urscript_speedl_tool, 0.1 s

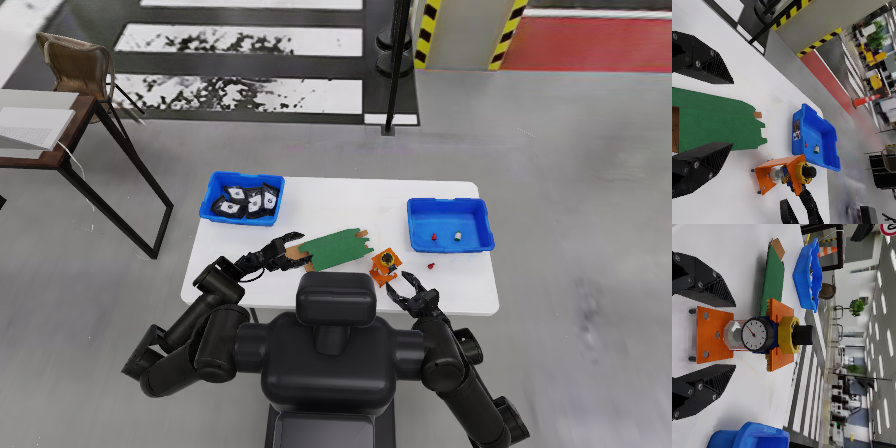R 202 1234 488, -53 26 81, 84 0 55, 67. L -107 1095 549, 71 49 51, 41 30 -86, 68. Camera 1323, -1 86 50, 100 1 0

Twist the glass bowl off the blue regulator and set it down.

speedl(in_tool([0.004, -0.005, 0.142, 0.00, 0.00, 0.00]), a=5) # right
rq_move(93) # right
speedl(in_tool([0.080, 0.039, 0.093, -0.58, -0.12, 0.43]), a=5) # left
rq_move(89) # left
